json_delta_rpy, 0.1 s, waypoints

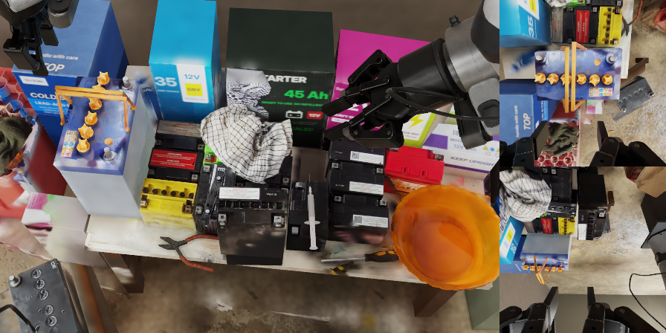R 431 -99 433, 1 74 -67, -100 1 0, 36. L 598 337 374, 1 3 -100, -100 9 0, 59. Camera 11 10 1049, 49 1 -87, 0 -100 -1

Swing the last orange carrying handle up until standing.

{"right": {"position": {"x": 0.0, "y": 0.0, "z": 0.1}, "rotation": {"roll": 0.2, "pitch": 0.3, "yaw": 0.3}, "grip": 0.41}, "left": {"position": {"x": -1.1, "y": -4.0, "z": -2.1}, "rotation": {"roll": -1.6, "pitch": 0.1, "yaw": -1.4}, "grip": 1.00}}
